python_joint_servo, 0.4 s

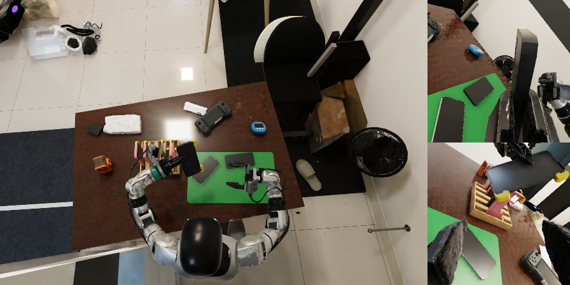R joints -36 -43 12 18 35 -32 77, 284 -86 208, 11 99 -8, 84 -5 54, 74. L joints -45 43 19 6 -77 75 -27, 343 107 249, 50 -87 -3, -64 -39 66, 10. Camera 73 -29 1151, 35 1 -94, 0 -100 -1
right.servo_j([-0.633, -0.756, 0.202, 0.307, 0.606, -0.567, 1.340])
right.gripper.move(0.074)
left.servo_j([-0.784, 0.754, 0.330, 0.113, -1.349, 1.302, -0.471])
left.gripper.move(0.010)

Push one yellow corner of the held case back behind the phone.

right.servo_j([-0.650, -0.782, 0.266, 0.319, 0.652, -0.590, 1.315])
right.gripper.move(0.076)
left.servo_j([-0.890, 0.731, 0.072, 0.330, -1.241, 1.304, -0.836])
left.gripper.move(0.000)
